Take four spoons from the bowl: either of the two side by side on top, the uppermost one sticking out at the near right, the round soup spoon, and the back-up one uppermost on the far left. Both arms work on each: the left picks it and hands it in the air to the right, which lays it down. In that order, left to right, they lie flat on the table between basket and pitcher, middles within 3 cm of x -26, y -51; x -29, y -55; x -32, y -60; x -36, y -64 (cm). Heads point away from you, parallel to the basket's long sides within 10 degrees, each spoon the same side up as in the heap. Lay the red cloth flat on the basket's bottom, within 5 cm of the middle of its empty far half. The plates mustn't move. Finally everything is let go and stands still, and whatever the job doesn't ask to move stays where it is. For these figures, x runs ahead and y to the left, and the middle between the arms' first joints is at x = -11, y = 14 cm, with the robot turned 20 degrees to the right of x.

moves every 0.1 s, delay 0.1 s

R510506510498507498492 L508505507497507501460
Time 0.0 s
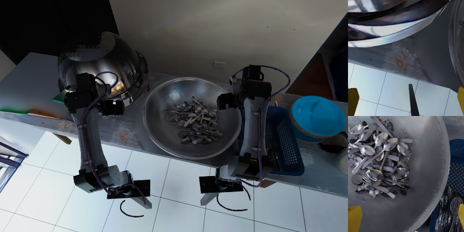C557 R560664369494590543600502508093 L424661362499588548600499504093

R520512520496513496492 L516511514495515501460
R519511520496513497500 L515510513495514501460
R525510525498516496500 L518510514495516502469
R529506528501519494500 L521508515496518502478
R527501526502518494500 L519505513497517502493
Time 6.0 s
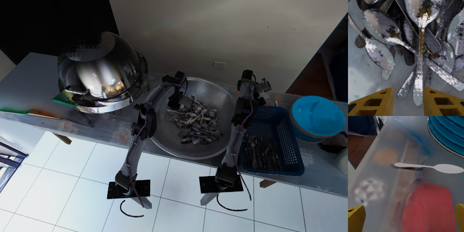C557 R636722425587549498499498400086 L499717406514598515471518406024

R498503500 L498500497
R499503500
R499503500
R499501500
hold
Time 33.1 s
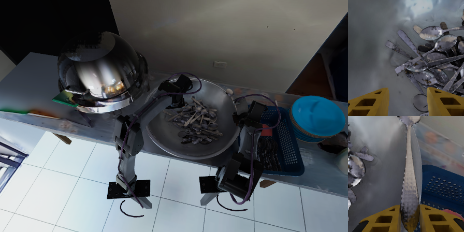C557 R582696379506566575594471517014 L493692391493588548599501512033

R510492477495495504490 L514498501504508495500
R510497474494495505490 L515499501504508495500
R518496469493497506490 L514500499504509495500
R511498477495496505490 L514498500504508495500
R507500477495495506490 L514498500504508495500
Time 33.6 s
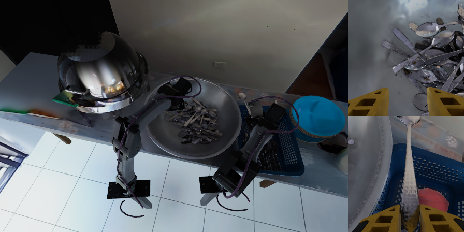C557 R595692370511570570595471514014 L494694390497587549600500506033

R508501474495495507490 L515498501505508495500
R515498470495497507490 L515500500505509495500
R508498477497497507490 L515499501504508495500
R504499478497495507490 L515498501505508495500
R505499476497495508490 L515499501505508495500
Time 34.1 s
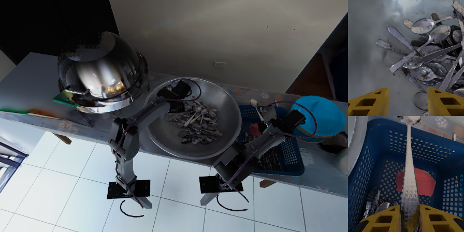C557 R606691360513575565596473511014 L495696389501586550600499500033

R514498471497497508490 L515500499505509495500
R506498478499497507490 L515498501504508495500
R503499479500496508490 L515498501505508495500
R504499478500496508490 L516498501505509495500
R512498473500497508490 L515500499505509495500
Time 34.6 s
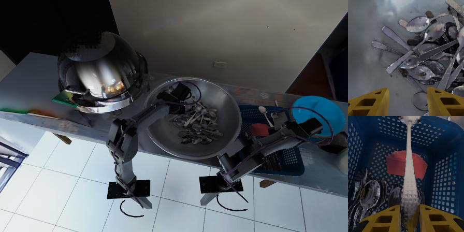C557 R616691349514578561596475510014 L496698388504586552600499494033

R505499480501497508490 L515498500505508495500
R502500481502496508490 L515498501505508494500
R504500480502497508490 L516498501505509494500
R511500475502498509490 L516499500505509494500
R505500482503498508490 L515498501505508495500
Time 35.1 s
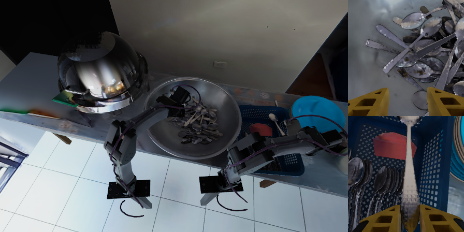C557 R627691338516581557597476507014 L497701386508585553599498488033

R503501484504497508490 L516498500505508495500
R504501483504497508490 L516498500506509495500
R512501477505499508490 L516499499506509494500
R506501484505499508490 L515497500505508494500
R504503486506499508490 L516496501506508494500
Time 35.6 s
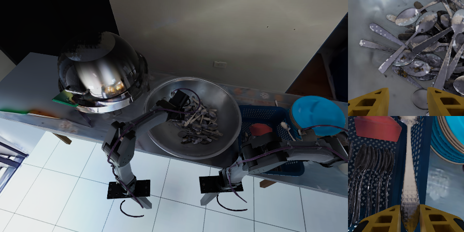C557 R638692326518582554597476505014 L498703384512584553598498482033

R505503486506498508490 L517497501506509494500
R513504481507499508490 L516499499506509494500
R506504486507500508490 L515497501505508494500
R505506488507499508490 L516497501506508494500
R506506490508499507490 L516496501507509494500
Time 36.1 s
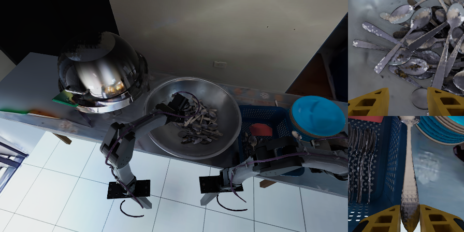C557 R647695316520583553597476502014 L499706383516582554597497476033

R515508486509500506490 L516498499507510494500
R508508489509500507490 L516496500506508494500
R508509491509500507490 L516496501506508494500
R511509493510499506490 L517496501506509494500
R517511489511500505490 L516498499507510494500
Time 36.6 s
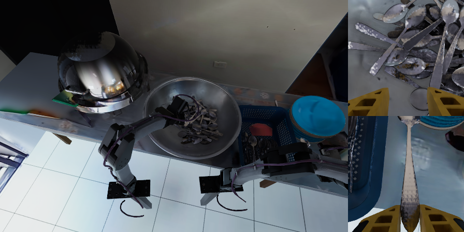C557 R656698308521582552597475500014 L500708382519581556596497471033

R508511493511500506490 L515496500506508494500
R508514494511500506490 L516495500506508494500
R513513497512500504490 L517494501507509493500
R522515494512500502490 L516496499507510493500
R513514497512500503490 L515496499506508494500
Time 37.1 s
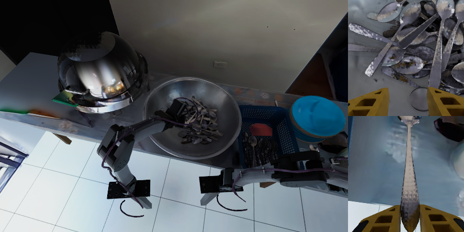C557 R667704301523580555597474497014 L501711380523579557594498465033

R515516497512500502490 L516495500507508494500
R518516499512500501490 L517494500507509493500
R526519498513500499490 L516496499507510493500
R517517500512500500490 L515494500507508494500
R516520501513500500490 L516493501507508494500
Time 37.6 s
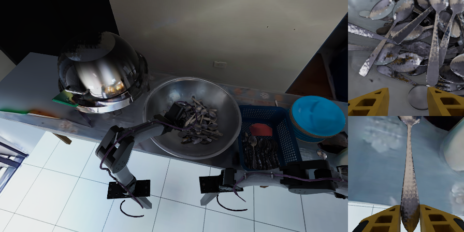C557 R678713295527577557596472494014 L502713378527577557591498460033

R519520503514500499490 L516493500508509493500
R526523503514500498490 L515495499508510493500
R518519504513500499490 L514494500507508494500
R516521506514501500490 L516492501507508493500
R515519507514501500490 L516491501508508493500
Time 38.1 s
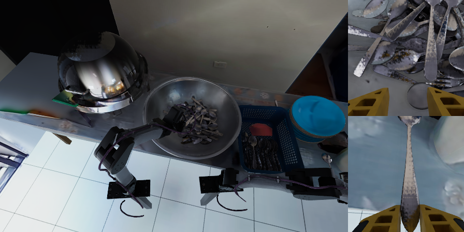C557 R687723293531573561594467492014 L502715377531575558589498455033

R518518507514501499490 L515493499507509493500
R515519507514501500490 L515493499507508494500
R509516507513501502490 L515491501507508494500
R502513507512500503490 L515491501507507494500
R498511507511500503490 L514491500507507493500
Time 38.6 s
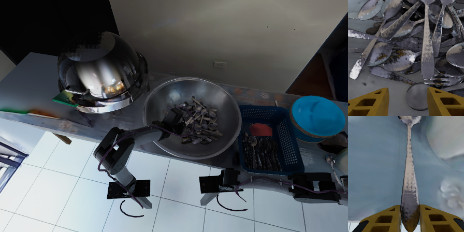C557 R695730293535569564592462490014 L503717376534573559587499451033

R494510507511500504490 L514491500506507493500
R493511507510500504490 L514491500506507494500
R490515508510500506490 L514490501506507494500
R488519508511500508490 L514490501506507494500
R487521508511500508490 L513491500506507494500
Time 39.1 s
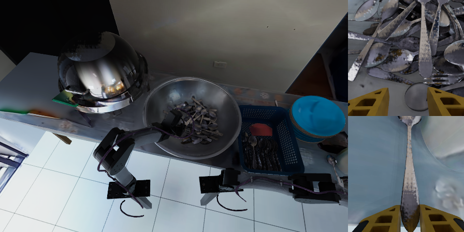C557 R697731292538567564590459490014 L503718375537572559585499448033

R487520508511500508490 L513490500506506494500
R486517508510500508490 L513490501505506494500
R487514507510500508490 L513489502505505494500
R487512508510500508490 L513488502505505494500
R486512507510500508490 L512489502504505494500
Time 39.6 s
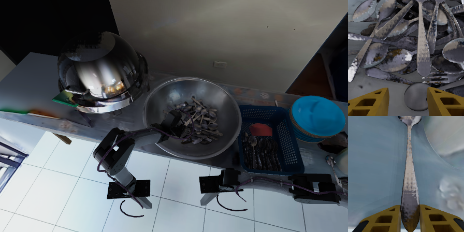C557 R697734292538567564590458489014 L503718375538571559584500447033

R486511507510500509490 L512489501504505494500
R487511507509500508490 L511490501504504495500
R490507505507500506490 L508493501503502496500
R492503504504500504490 L505496501502501498500
R495500503502499503490 L502499500
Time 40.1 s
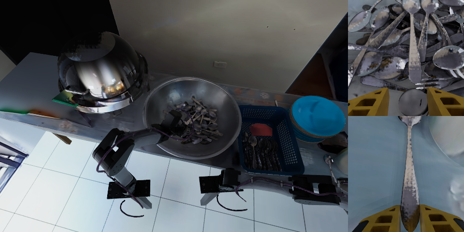C557 R695736294536563569592463486014 L506716375544567560582497443033

R497499502 L500500500
R499498501
R501496500
R502496499
R503496499
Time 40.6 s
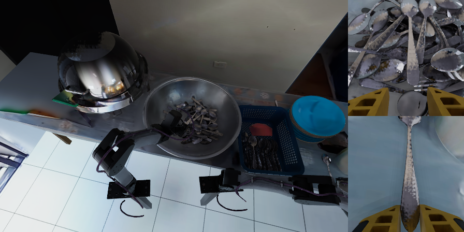C557 R694737295533563571593467485014 L507715375544566560582497443033

R503496499 L498501500
R502498499 L498501500
L498501500
hold
R501501500499500499514 L501504501
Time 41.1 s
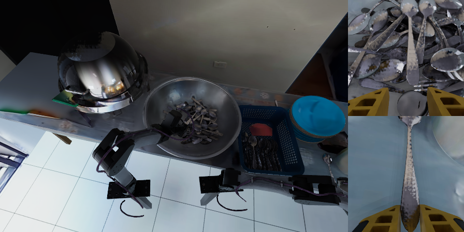C557 R694736295533563570593466486014 L507715375544566560582497443033

R501500500499500499514 L504507501499500502500
R501488500499500499512 L507509502
R501476500 L509512503498500503500
R494467508496503506500 L509515506497499503500
R487461517493507512500 L509516509497499504500
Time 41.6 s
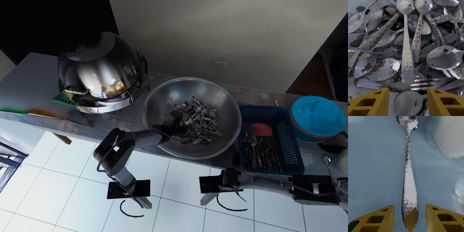C557 R694735294533563570593467486026 L508717374545567559581497442033

R479456523490510517500 L509512511498499504500
R475449532489512519500 L508511512499498504500
R482456525491510514500 L505509510499498503500
R479464521491511514500 L503511510498498504500
R476474516491513515500 L503511510499498504500
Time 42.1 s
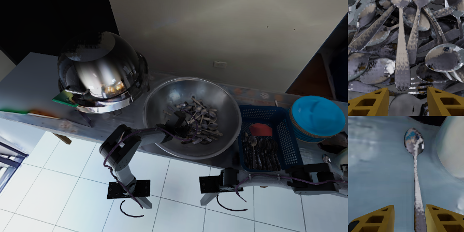C557 R689724304526574562596481482026 L511721375544570557581498441033

R474477514491513516500 L503511511499498505500
R476473513492512512500 L503512511498498505500
R480471514493510509500 L503512511499498504500
R481474512494509507500 L503511511499498504500
R485476508495508505500 L501512510499498504500
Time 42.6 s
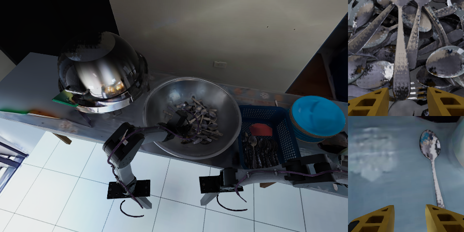C557 R683720310519582553596495472026 L512723376543571556581498441033

R486480506495507505500 L502510511499498504500
R487480506496506504500 L502508511500498504500
R487480507496506503500 L502508511500498504500
R488478507496505502500 L501509510499498504500
R488476508496505502500 L500510510499498504500
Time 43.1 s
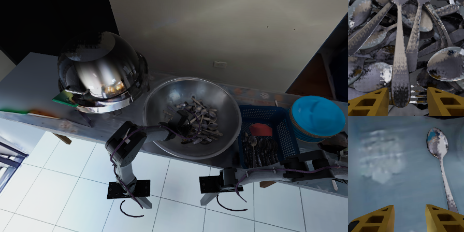C557 R680719312516585550594501467026 L513724377542572555581498441033

R491478506497504500500 L500509509499498504500
R492480503497504500500 L499509508499498504500
R494481502498503499500 L499508508499498504500
R495482501498503499500 L498508507499498504500
R495482501498502498500 L498508507499498504500
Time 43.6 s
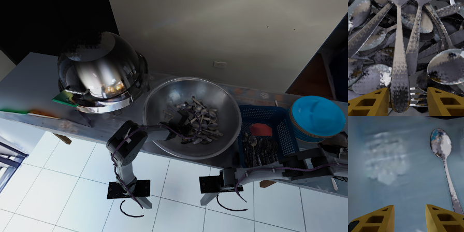C557 R678718313515586548594503465026 L514724378542572555581498441033

R495482501498502498500 L497508505499498503500
R496483502 L497506503
R498488502 L498503502
R498496502
R498503500 L500499501
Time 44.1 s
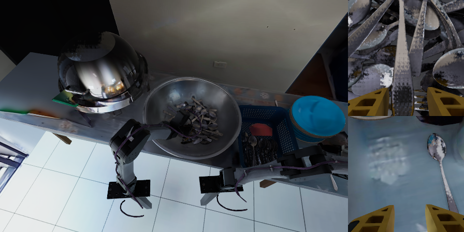C557 R677712314518587546593500464026 L513727379539574555581500442033

R499505499 L500499501
R501503499
R501502500
R501502500
R501502500
R501502500
R501502500
R501502500
R501502500
R501502500
R501502500
R501502500
R490497508497503504511 L500500500500500500467
R479491517495507508511 L500500500500500500467
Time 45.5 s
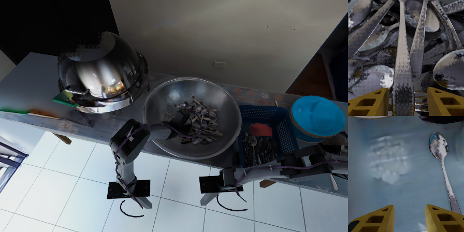C557 R677712314518587546593500463029 L513727379539574555581500442023

R473487522493509510506 L500500500500500500486
R466479525492511510500 L500500500500500500486
R464472522491513508500 L500500500500500500486
R462471518491515508500
R461474517491516508500 L500489500502500498490
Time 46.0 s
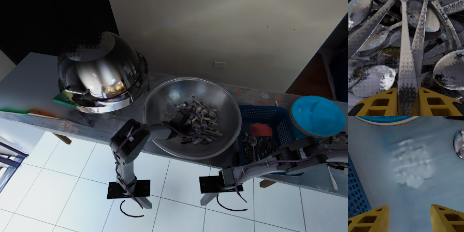C557 R667710324510592537589509455037 L513726379539574555581500442014

R461478517491516508500 L501477500505500496490
R459480517490517508500 L501467500507500495490
R470484509492513506500 L501467500507500495490
R470484508493514505500 L509462499506504495490
R467484508493515504500 L516464498505508497490
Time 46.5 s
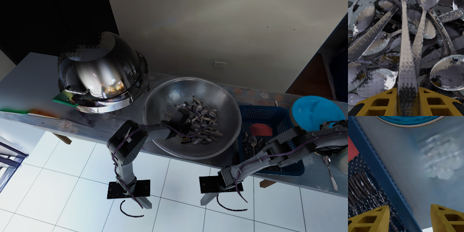C557 R655703335505596528581512443037 L514722379541571557581500442014

R461482511492516504500 L524463496504512498490
R469482510494512502500 L522467495504511497490
R469482510494512502500 L526470491503513496490
R467484508494514502500 L530474486502515497490
R461485509493516503500 L537472485502517496490
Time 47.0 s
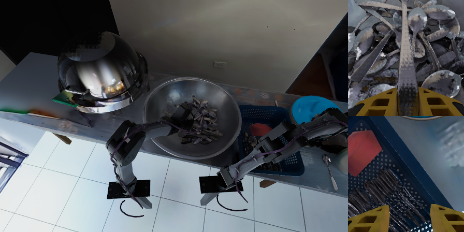C557 R643699342503598521572512432037 L518715381545569557577503436014

R468486506495512501500 L532475487502514496490
R468485506495512500500 L532482487501514496490
R467486505495514500500 L532488485499515498490
R461485508494516501500 L538489484499517498490
R469487506495512500500 L532493485499514498490
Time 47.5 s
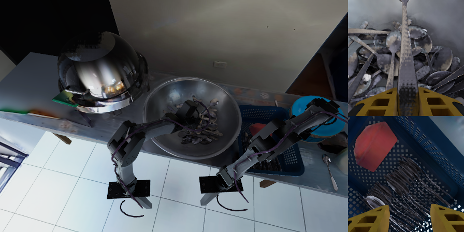C557 R631695348502599516563511423037 L529706379554566552567503426014

R469487504496513499500 L533494483499515497490
R467488502496515499500 L534495482499515498490
R461487504496516499500 L540493483499517497490
R469487503497512499500 L533493484499514497490
R469487502497513498500 L533493482499515497490
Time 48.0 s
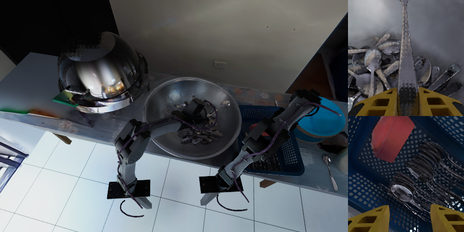C557 R617692355502599512553509416037 L540704377562565544556503417014

R468489501497514498500 L534494481499515497490
R462488502497516498500 L540493480500517496490
R470489501498512498500 L533495481499515497490
R471489499499514498500 L532494480499515497490
R470490499499515497500 L533493481500515497490
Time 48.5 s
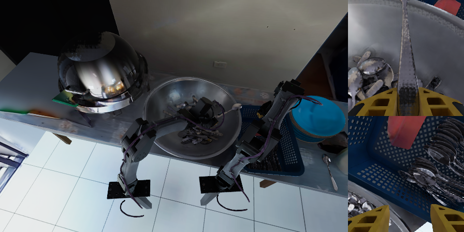C557 R603688361503599511544509410037 L550702374568564536545503411014

R465489500499515497500 L536492480500516496490
R471489500500512497500 L531494480500515496490
R478491497500512497500 L527495480499514497490
R483493494500512497500 L523495481499512497490
R483494494500511497500 L523494482500512497490
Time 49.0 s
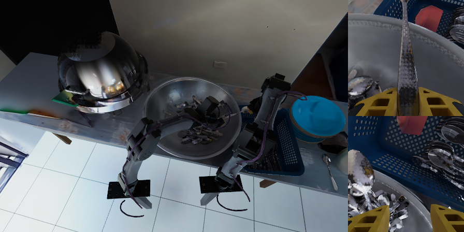C557 R591685365505599512533510406037 L559699371573562529534503406014

R484493495501509497500 L521495482500511497490
R488493494501508496500 L519496483499510497490
R492495494500507496500 L517497484499509498490
R494496494500506496500 L515497485499509498490
R495496494500506496500 L515497484499509498490
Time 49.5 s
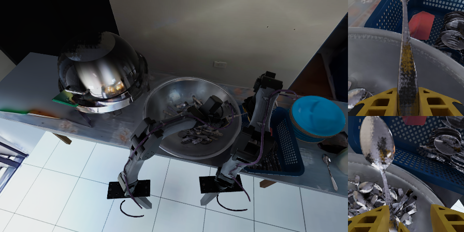C557 R584684366506599513526511404037 L563698369576560525528504404014

R495496494500505496500 L515498484499508497490
R494494495500505496500 L515498484499508497490
R497495494500504496500 L514499485498507498490
R500496493500503496500 L513498486498507497490
R503496492500503496500 L511497487498506497490
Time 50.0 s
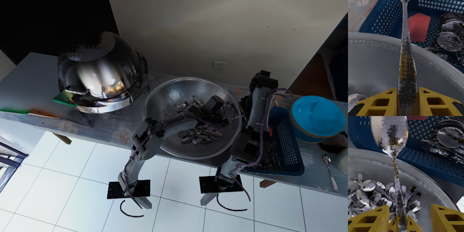C557 R581684367507599513523511403037 L565697368577560523525505403014

R503496492500502496500 L509498487498506498490
R503496493500502496500 L509499487499506498490
R503497493499501496500 L509499487499505498490
R503497494500501497500 L508499489499505498490
R502498496 L506499493499503498490
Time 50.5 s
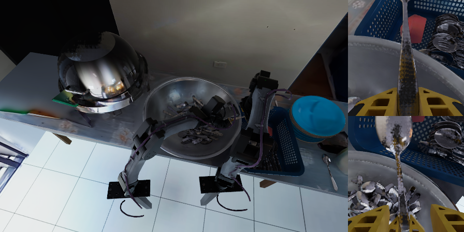C557 R582683366509599514521511403037 L567697366578559520522504403014

R501500497 L503499498
L501499501
L501498502
L501498502
L500498502
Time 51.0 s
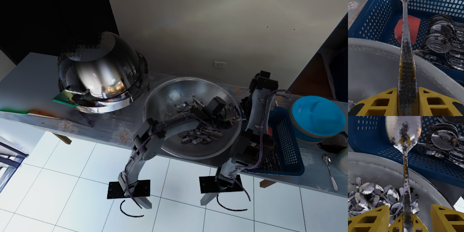C557 R582682365510599513521511403037 L568697364579559517520502402014

L500498502
hold
hold
hold
hold
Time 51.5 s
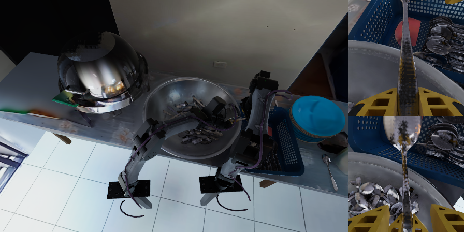C557 R582682365510599513521511403037 L568697365579558518520503402014

hold
R500510503499500501500
R500517505
R500521508500500502500
R501518513
R502511515505500501500
R503509516505500500500
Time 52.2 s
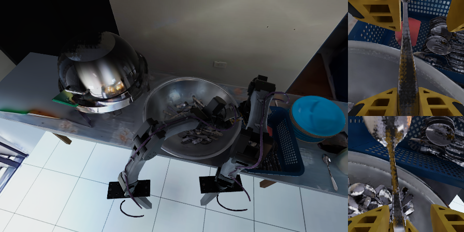C557 R581689363508599507521506402037 L568697365579558518520503402014

R502509515505500500500
R502510515505500501500
R502510514505500501500
R502509514505500501500
R502510514505499500500
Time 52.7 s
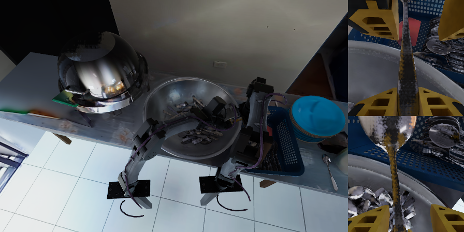C557 R581692364508599508521506402037 L568697365579558518520503402014

R501507514505499500500
R501504513505499501500
R502501513505499500500
R501501512505500501500
R500501512504499501500
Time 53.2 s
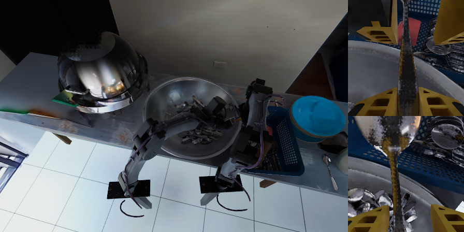C557 R582694364508599508521506402037 L568697365579558518520503402014

R501501511504499501500
R500501509503499501500
R500501507
R500501505
R500501503
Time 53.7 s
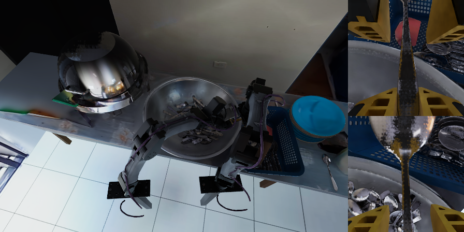C557 R582694367508599512521510403037 L568697365579558518520503402014

R500502502
R501502501
hold
hold
hold
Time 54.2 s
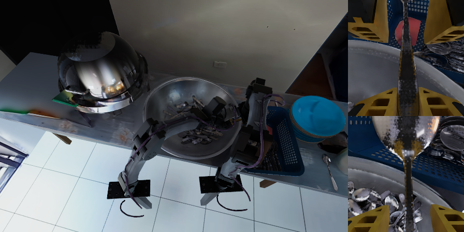C557 R582695367507599512521510403037 L568697365579558518520503402014

hold
hold
R500499500500500499463
R500499500500500499463
R500499500500500499484
R501499500500501499490
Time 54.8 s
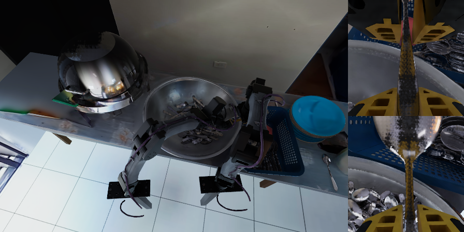C557 R582695367507599512521510403010 L568697365579558517520503402014

R501499500500501499490
R501499500500501499490
R502499500
R502499500
R502499500
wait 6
L500500500500500500514
L500500500500500500509
L500500500500500501507
hold
R497501500
